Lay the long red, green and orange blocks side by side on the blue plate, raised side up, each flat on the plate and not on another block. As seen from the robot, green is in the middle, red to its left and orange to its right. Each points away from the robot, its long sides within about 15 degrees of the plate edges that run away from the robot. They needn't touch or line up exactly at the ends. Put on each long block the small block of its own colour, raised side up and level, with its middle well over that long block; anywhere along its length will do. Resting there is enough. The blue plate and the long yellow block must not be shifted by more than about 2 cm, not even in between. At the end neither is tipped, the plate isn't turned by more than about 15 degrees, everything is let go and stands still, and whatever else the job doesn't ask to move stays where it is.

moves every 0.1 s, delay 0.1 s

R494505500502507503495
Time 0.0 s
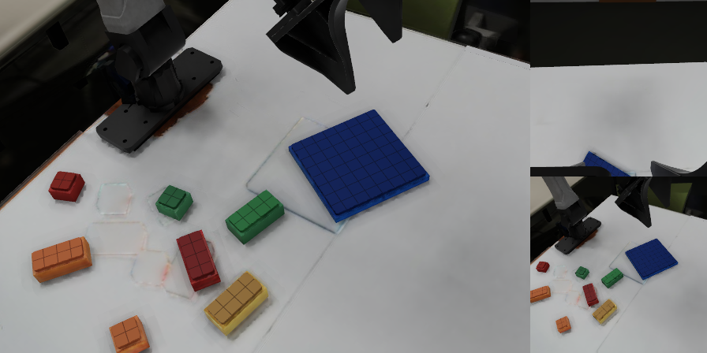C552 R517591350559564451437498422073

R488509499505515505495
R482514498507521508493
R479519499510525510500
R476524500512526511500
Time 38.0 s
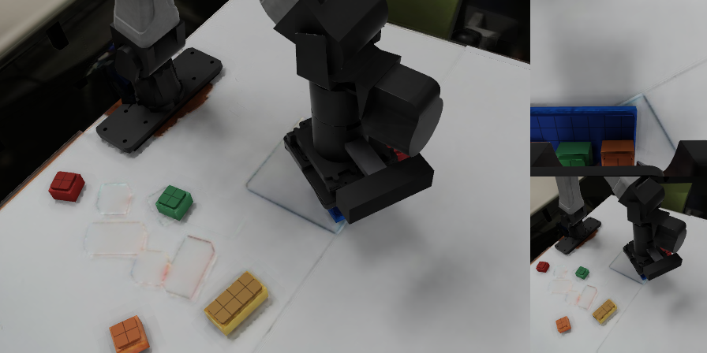C552 R504648364497600499409497458041

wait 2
R500481500
R500464500500501500500
R487459498500505500500
R474459495499508499500
R460465496499511499500
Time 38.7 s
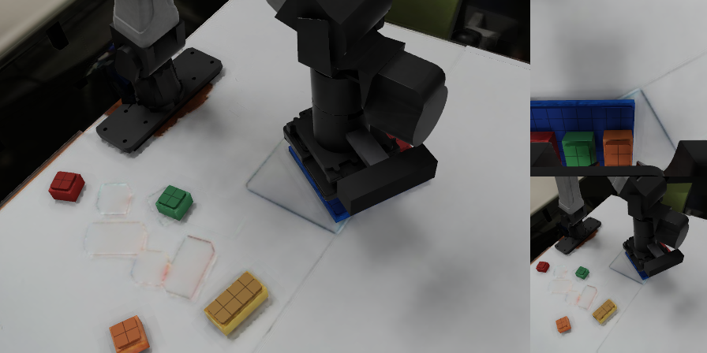C552 R504642364497600500409497459040

R465475498500509500500
R462486502501507501500
R460493502501507501500
R453494501500508501500
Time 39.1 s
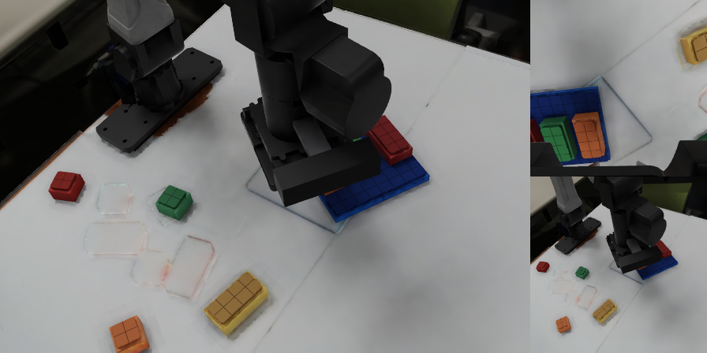C552 R493636362497600500405497469040

R462492498499507500500
R464492498498506500514
R462493499498506500514
R455495500499508500507
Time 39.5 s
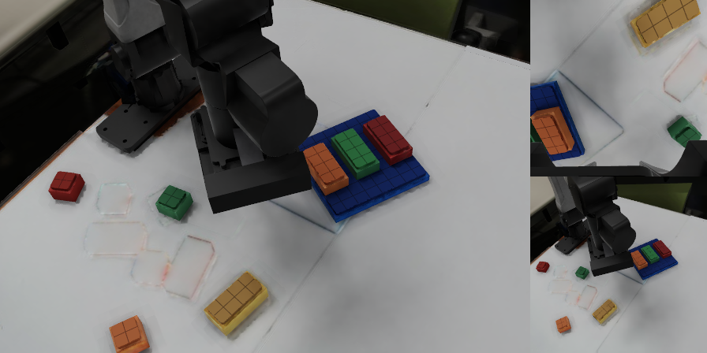C552 R481635362497600501402497479052

R463494500499506500500
R463494501499505500500
R461494502499505500500
R454495503499507500500
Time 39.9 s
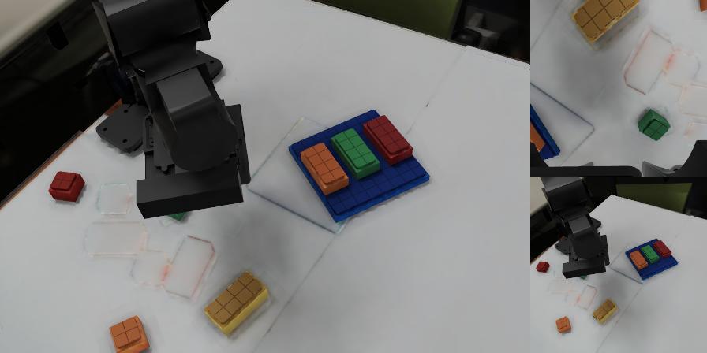C552 R469635361497600502401497489054

R463495503499505500500
R464495505499504500500
R462495506499504500500
R455495507499507500500
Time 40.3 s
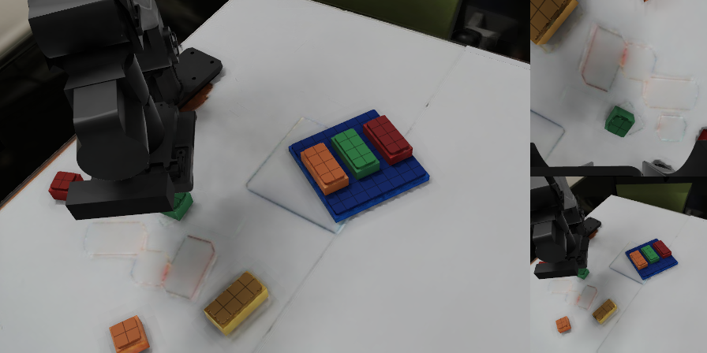C552 R456635362498600502400498499054

R465495506499504501500
R466496507499503501500
R463496508499503501500
R455496509499507501500
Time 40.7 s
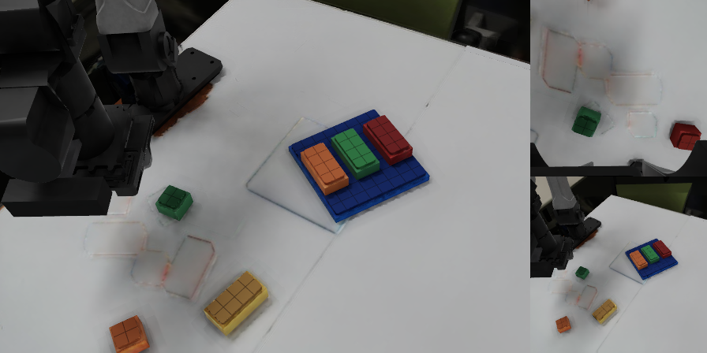C552 R444635363499600502400498508054

R465495507499504501500
R470496506499502501500
R472497505499501501500
R470498504499503501500
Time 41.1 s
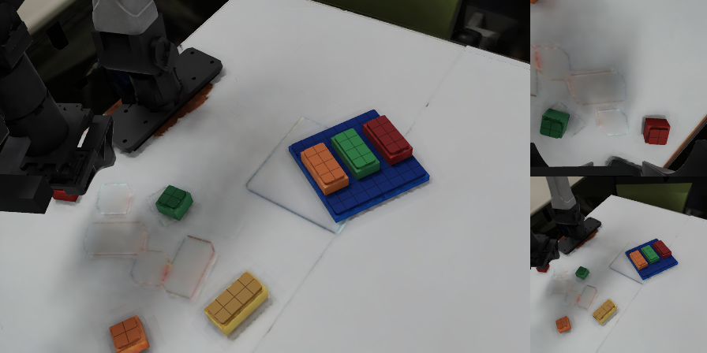C552 R433635365499600502401499517054

R473498502499503501500
R481497498
R484499496497500502500
R485500495497501502500
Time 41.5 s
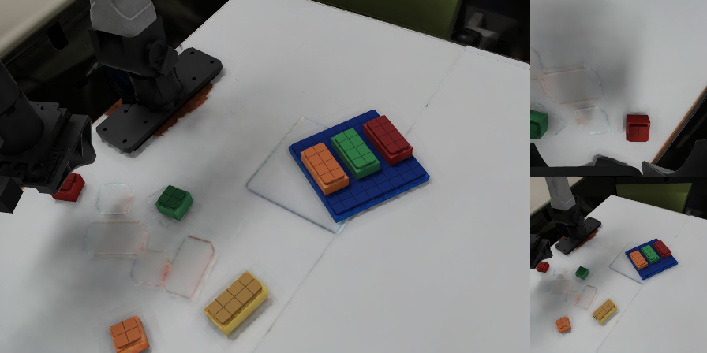C552 R427636368500600504402500521054

R485502495497502502500
R487503496498502502500
R488503496498501502500
R488503498498501502500
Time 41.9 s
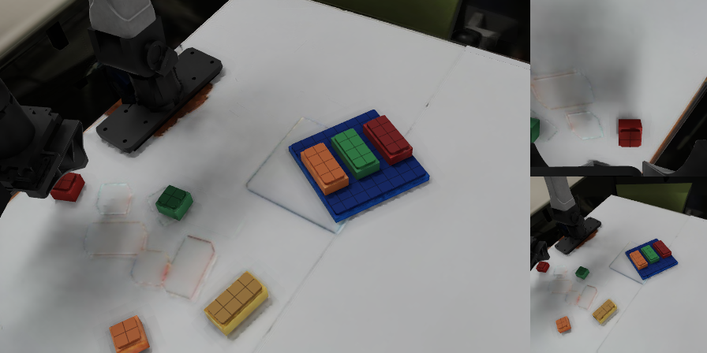C552 R424638367500600503403500523054

R488504499498502502500
R491503500
R494502500
R496500500
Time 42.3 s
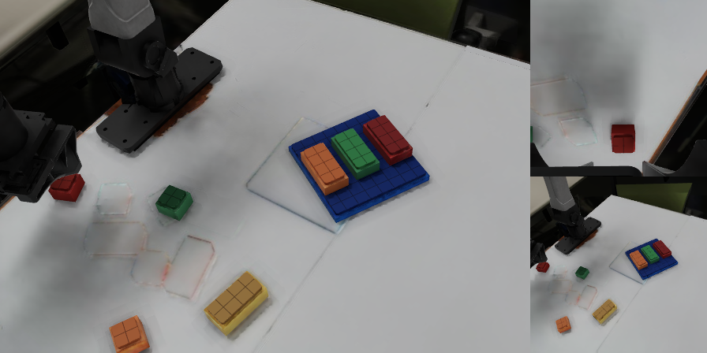C552 R422639367499600501403499524054

R497500501
R497499501
R497499501
R497499501
R498499501
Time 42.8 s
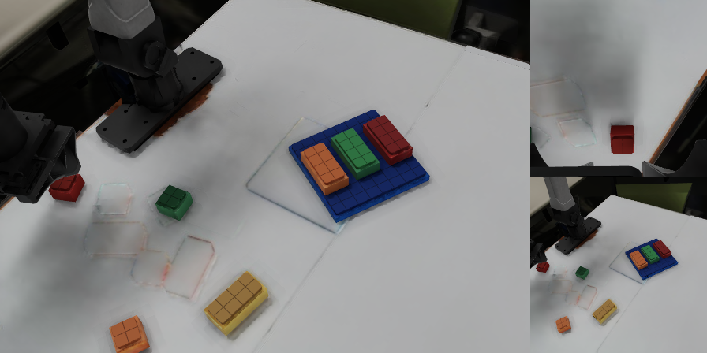C552 R422639366499600501403499524054

hold
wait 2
R497510501
R496521502500499501500
R496527502
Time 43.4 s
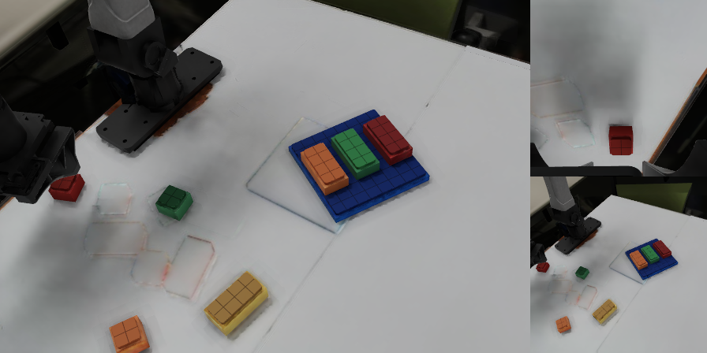C552 R421640367499600500403499525054

R497528500
R496523496
R495519495
R495511495
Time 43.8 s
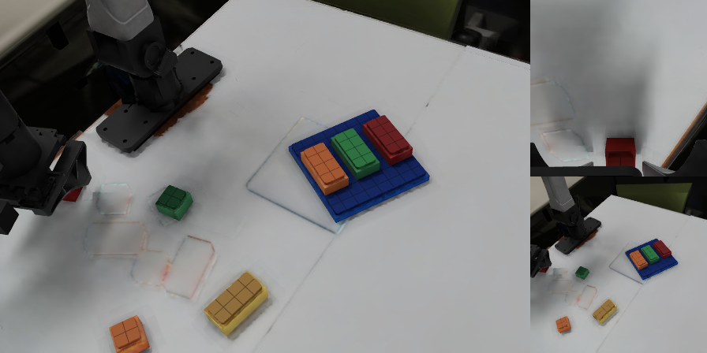C552 R421648368500600502403499524054

R496506496
R497503497
R499502499
R499502500501500500495
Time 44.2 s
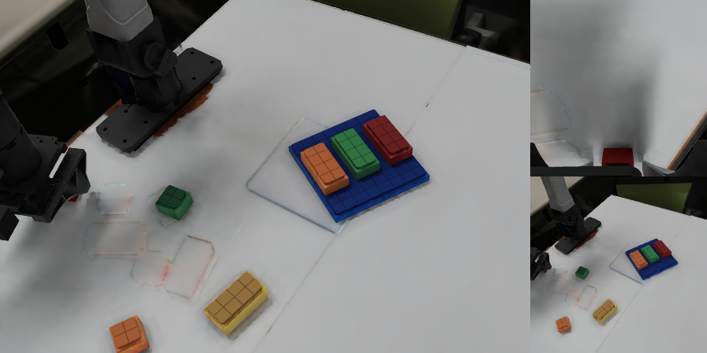C552 R421650367498600500403498524054

R500502501501500499495
R500501501501500499490
R500500500500500500490
R500499499500500500490
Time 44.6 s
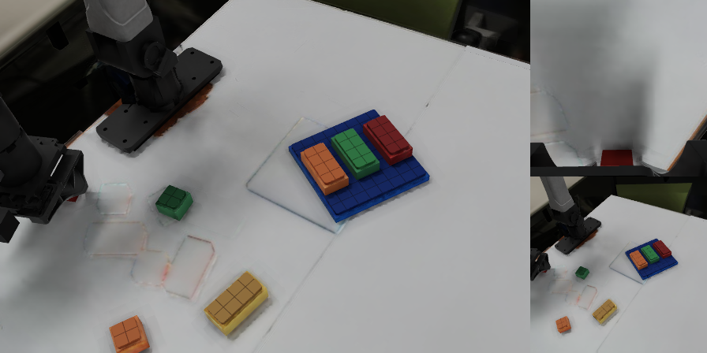C552 R420651367499600501403499524039

R500499499500500500490
R500499499500500500490
R500499499500500500490
R500499499500500500490
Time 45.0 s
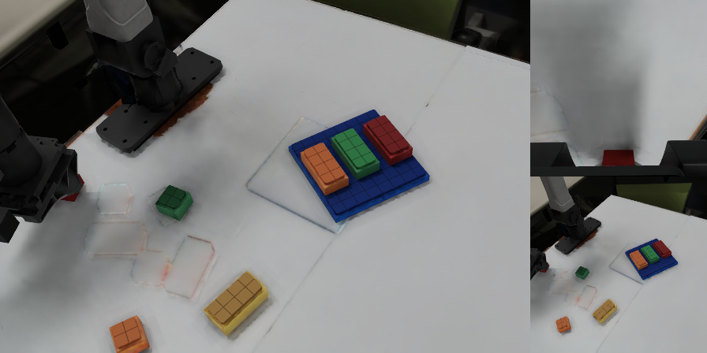C552 R420651368499600501403499524029

R500499499500500500495
R500499499500500500495
R500485499500500500495
R500471499500500500505
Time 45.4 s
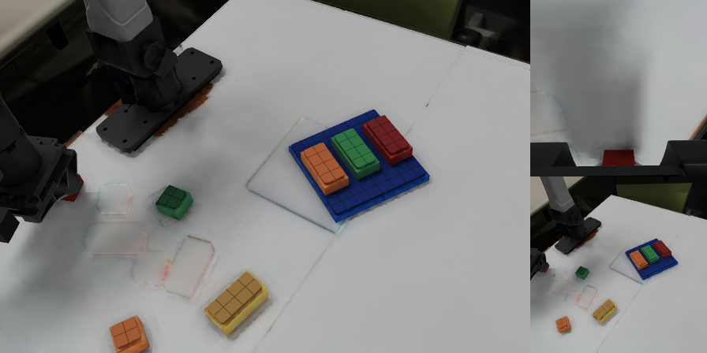C552 R420650368499600501403499524028

R510455497499497500500
R521446496499494501500
R536456498500492500500
R546471502502494498500
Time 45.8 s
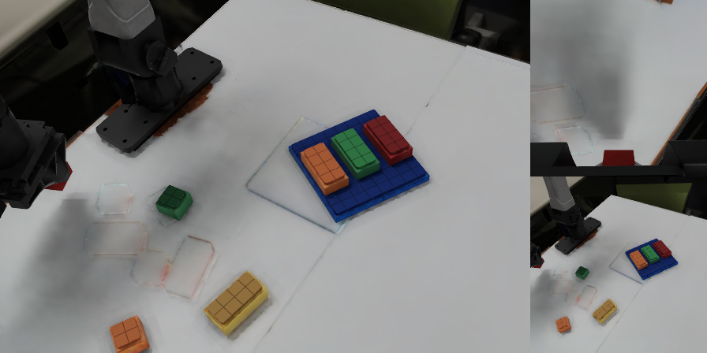C552 R422639364497600498402497518028

R549484506504496498500
R537490507504499498500
R536492504502500499500
R538493501500500499500
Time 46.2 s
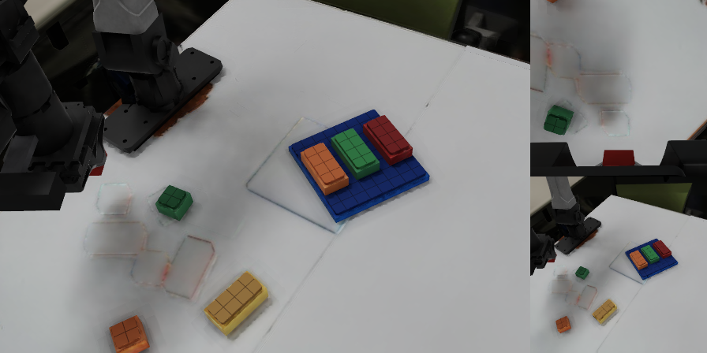C552 R436634363498600501400498507028

R544493499499498500500
R535493499499499500500
R535494499499500499500
R537495498499500499500
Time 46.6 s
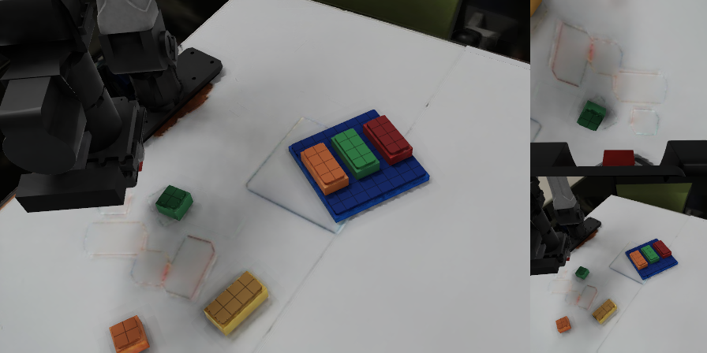C552 R448633363497600502400497499028

R544495497498498499500
R536496497
R536497498499501499500
R538498498500500499500
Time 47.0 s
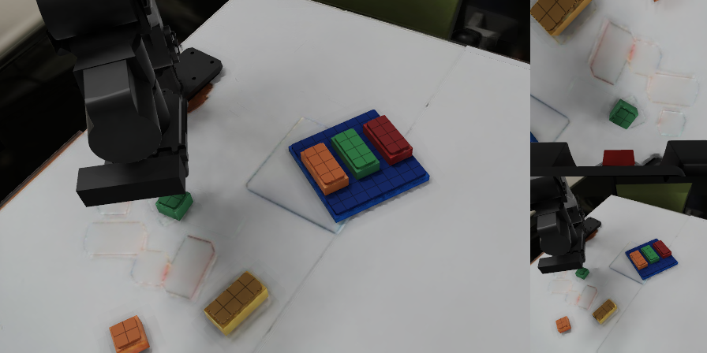C552 R460632363497600501400497492028

R545498498500498499500
R537498498499499499500
R537498499499500499500
R540498500498499498500
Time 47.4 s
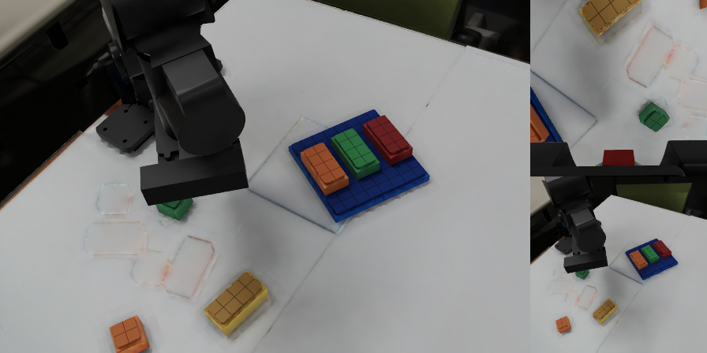C552 R472632363496600502401496486028

R546498500499497498500
R537498500
R537499500499500498500
R539499503499499498500
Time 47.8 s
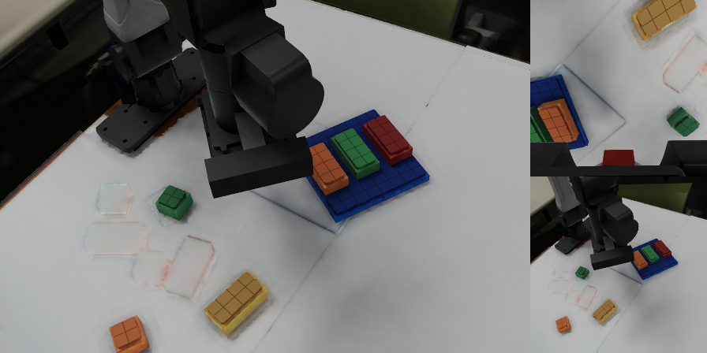C552 R484632364496600501402496479028

R546499505499497498500
R538498504499498498500
R538498504499498498500
R539498506499498498500
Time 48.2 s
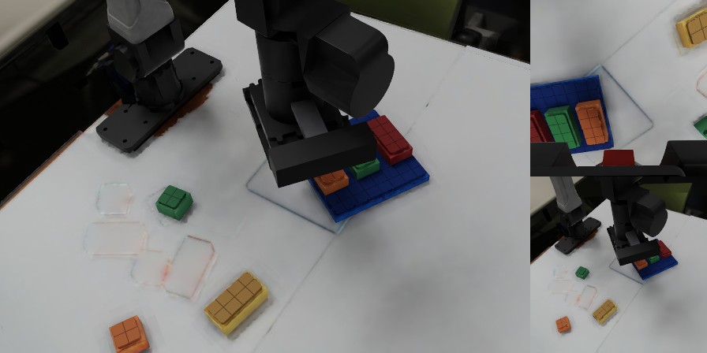C552 R496632365496600500404496473028

R545498509500496499500
R535499510500497499500
R534499511501498500500
R534500513501498500500
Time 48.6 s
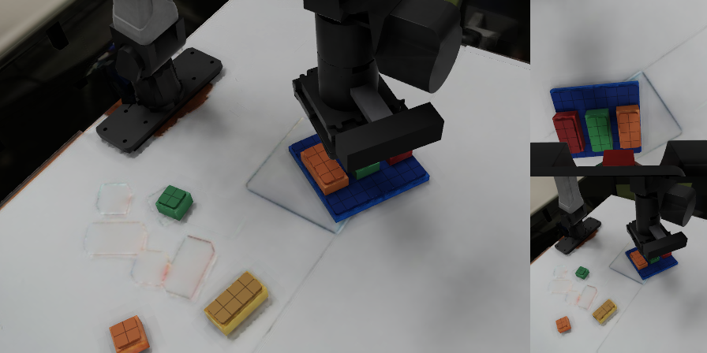C552 R509632368497600499406497466028

R539500514501496500500
R530500513501497500500
R522505512501498500500
R516510510501499500500
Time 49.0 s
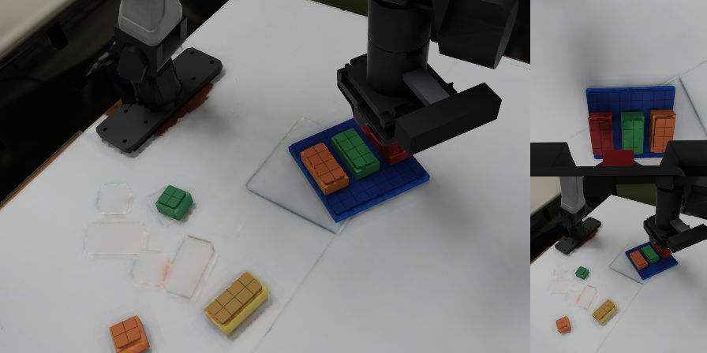C552 R520633371497600498408497460028

R516514509501499501500
R517512508501498500500
R515512504
R511510501499501497500
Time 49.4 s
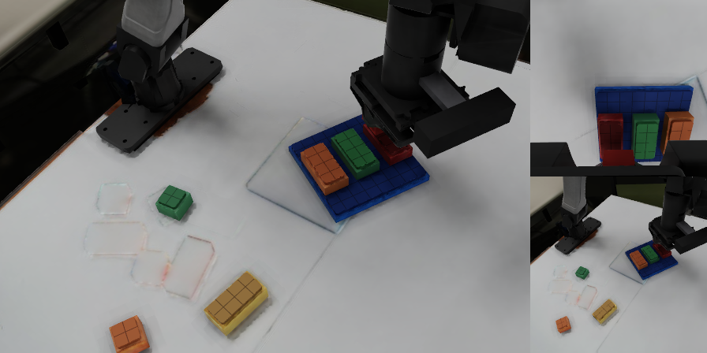C552 R523637374494600500410495457028

R507509499499502497500
R504511500
R501513502
R500514502
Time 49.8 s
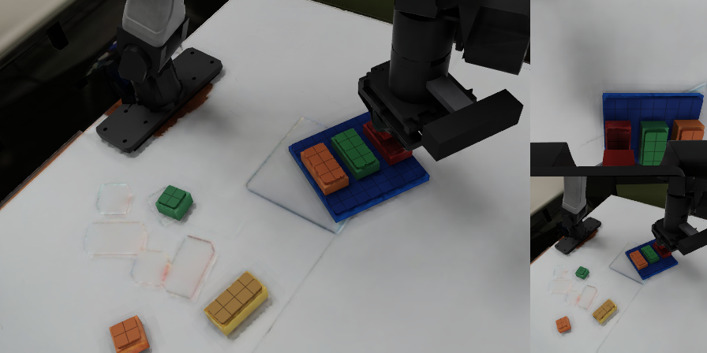C552 R525639373497600499410496457028

R500514502
R501512502
R500509502
R500507502
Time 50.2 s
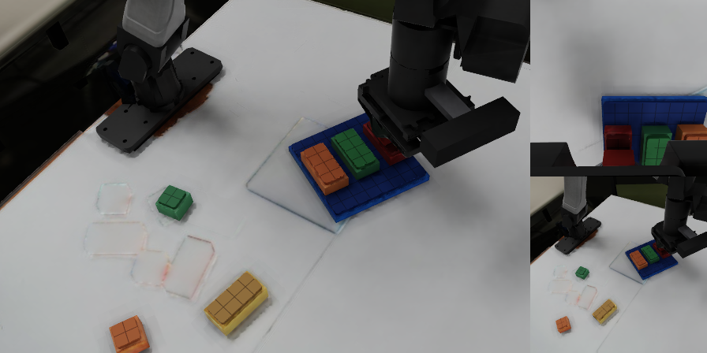C552 R525641373497600499410497457028

R500506502
R499506503
R499505503
R498505503
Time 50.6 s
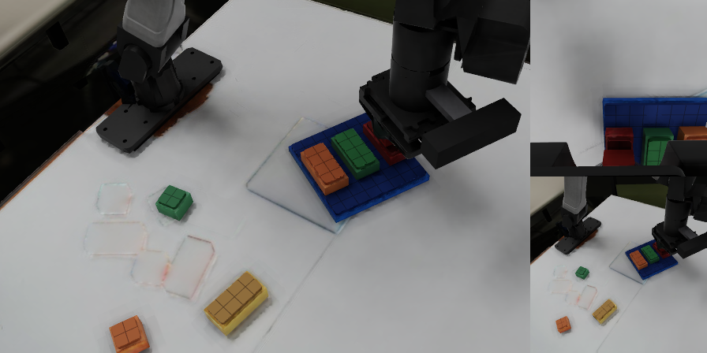C552 R525642373497600498409497458028

R499503502
R500501502
hold
hold
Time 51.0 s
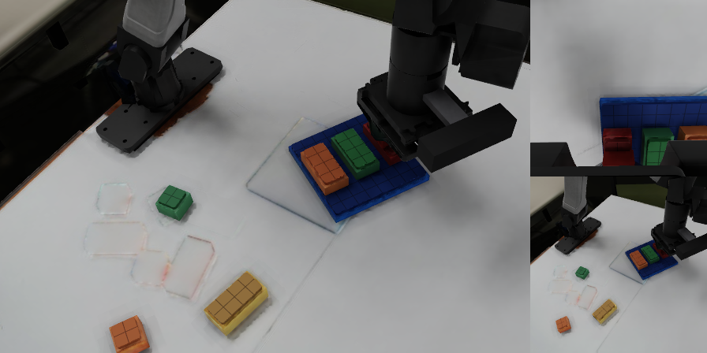C552 R525643374496600499409496459028

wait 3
R500500500500500500514
R500500500500500500513
R500500500500500500510
hold
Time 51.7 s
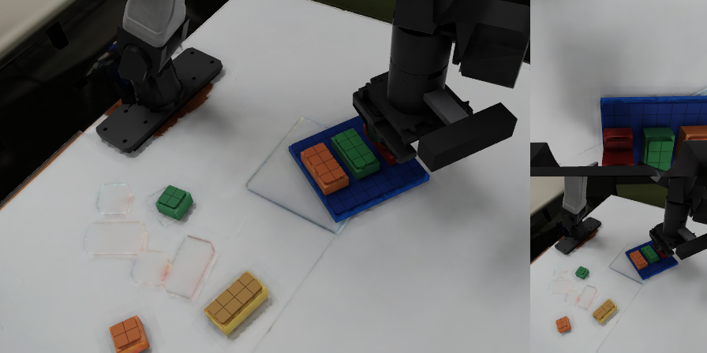C552 R525643374496600499409496459042

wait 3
R500482500
R499464500500499500500
R487459496500495500500
R474460492500491499500
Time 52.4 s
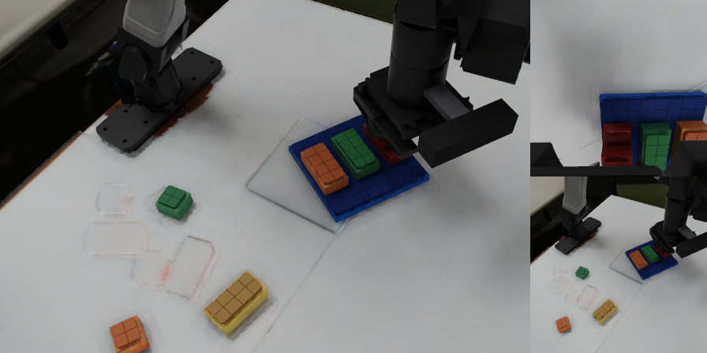C552 R525640374495600499409496458040

R459465491500488499500
R464474493500490500500
R461483493500489500500
R460490492500487500500
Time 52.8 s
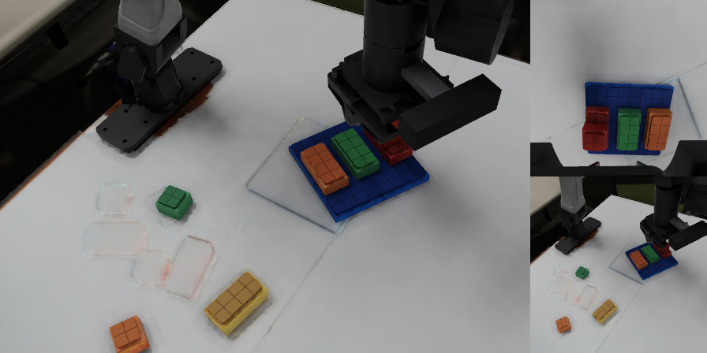C552 R517632371497600499412496452040

R453492491500485500500
R464490489499488498500
R466490488499487497514
R464491488499486497514
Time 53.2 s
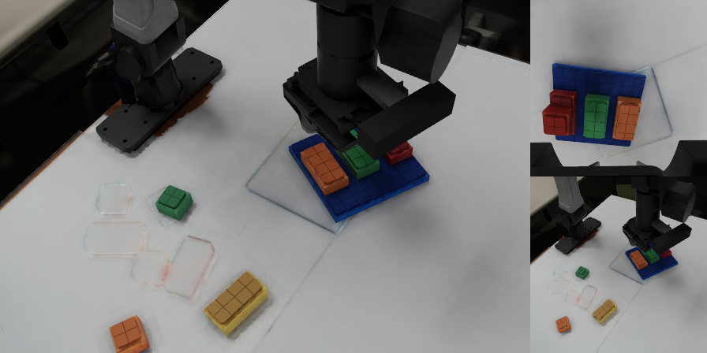C552 R504631369495600500417496444044

R457493488499485498507
R466493489498487497500
R467492489498486497500
R465493488498485497500
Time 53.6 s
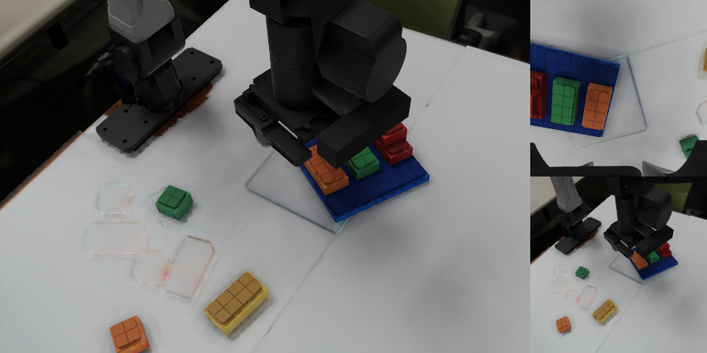C552 R492631367495600501423497436054

R458494487498484497500
R466494489498487498500
R467496489498485498500
R464498488498484498500
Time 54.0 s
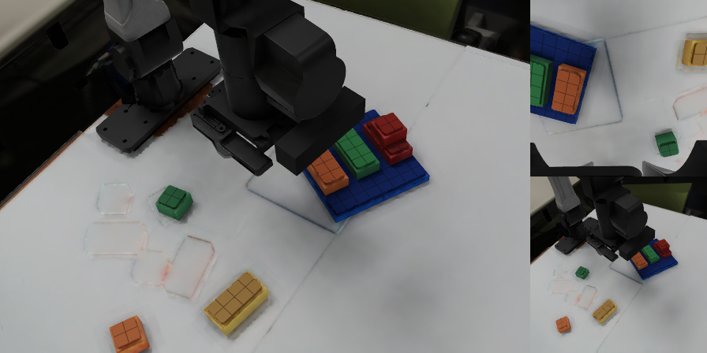C552 R481631364496600500429498429054

R456500488499484498500
R466497490498487498500
R472500490497486498500
R476503490497485498500
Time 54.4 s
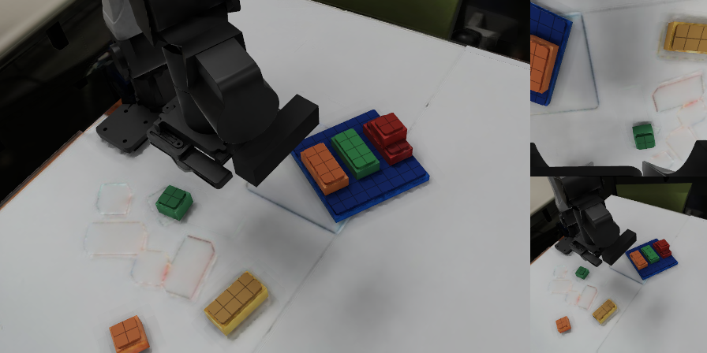C552 R469632362497600501436499423054

R474505491498487498500
R476504490498489498500
R486500491497491498500
R492502492496491498500
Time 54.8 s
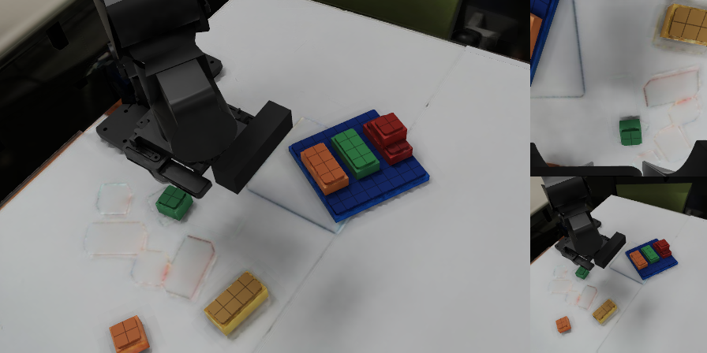C552 R462634360497600503443500418054

R495504494496493498500
R494506495497494498500
R495505495497495498500
R495504494496496498500
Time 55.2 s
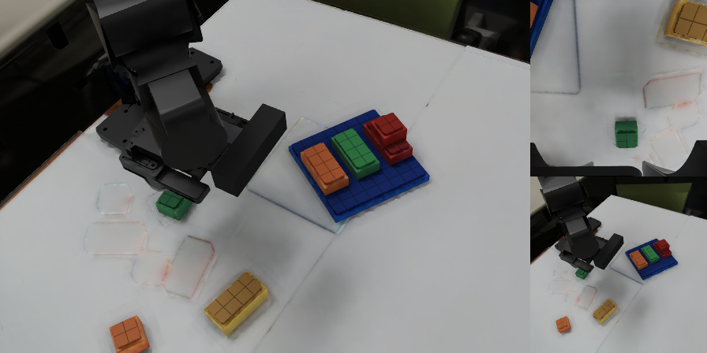C552 R460637360497600502448501415054

R496505494496496498500
R495505494497496498500
R497502494497497498500
R498500494497497498500
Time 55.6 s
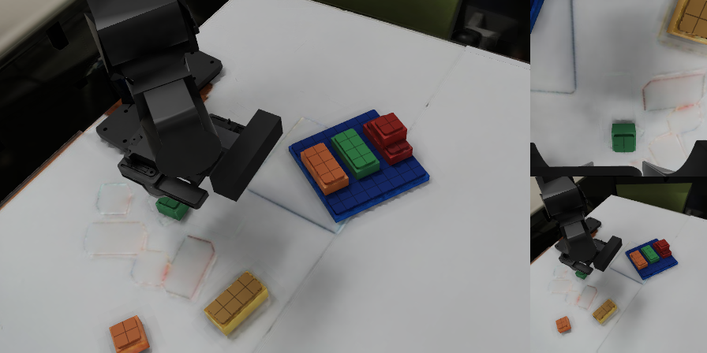C552 R459639360498600502450500413054

R499498496497498499500
R499498497498498499500
R499498498
R499498498
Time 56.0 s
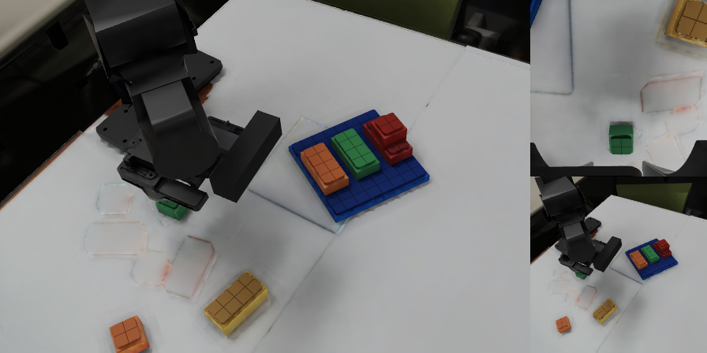C552 R459640359498600501451500413054

R499498498
R499498499
R500498499
hold
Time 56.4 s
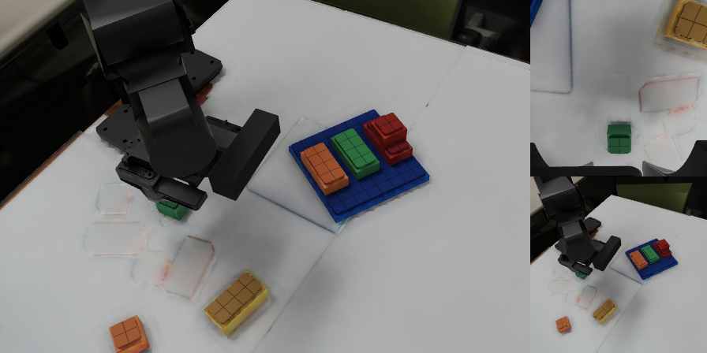C552 R458639358499600499452499412054

hold
hold
R500510500
R500521499
R500528499
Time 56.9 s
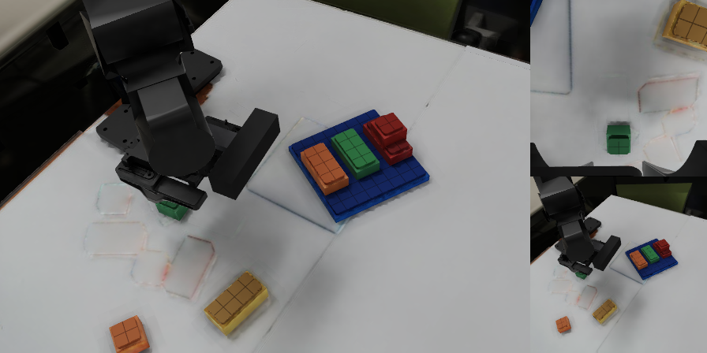C552 R458640359499600499452498412054

R501529498
R502525495
R502520494
R502513494
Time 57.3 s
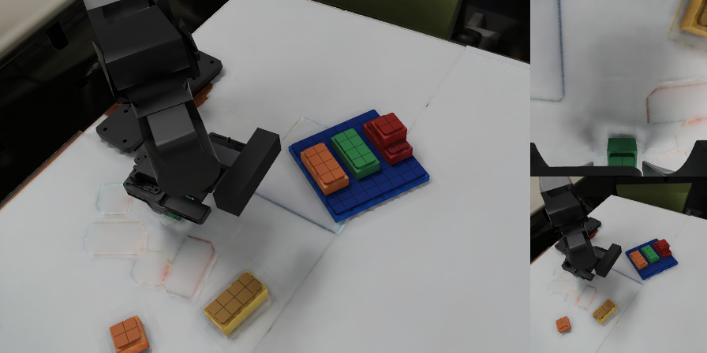C552 R458648360498600500452499412054

R502508495
R501505497
R501504499
R500503500501500500495
